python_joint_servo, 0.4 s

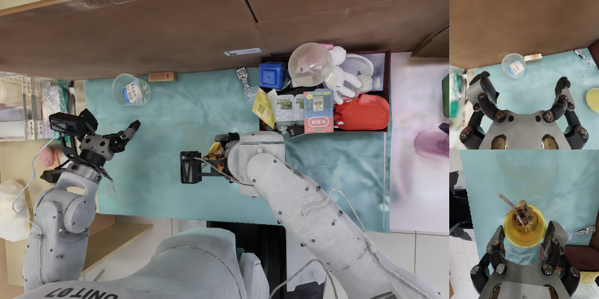R joints -83 -63 50 -109 -68 -47 65, 228 -24 100, -4 49 -87, 100 3 -2, 85. L joints 122 -82 -90 -118 84 -7 -19, 332 240 163, 83 -16 -53, -18 -98 0, 120. Camera 294 -199 788, -7 25 -97, -2 -97 -25
right.servo_j([-1.449, -1.105, 0.878, -1.906, -1.190, -0.824, 1.141])
right.gripper.move(0.085)
left.servo_j([2.124, -1.423, -1.568, -2.053, 1.459, -0.131, -0.330])
left.gripper.move(0.120)

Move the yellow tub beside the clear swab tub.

right.servo_j([-1.027, -1.344, 0.681, -1.460, -1.136, -1.003, 1.078])
right.gripper.move(0.045)
left.servo_j([2.113, -1.379, -1.410, -1.594, 1.637, -0.206, 0.415])
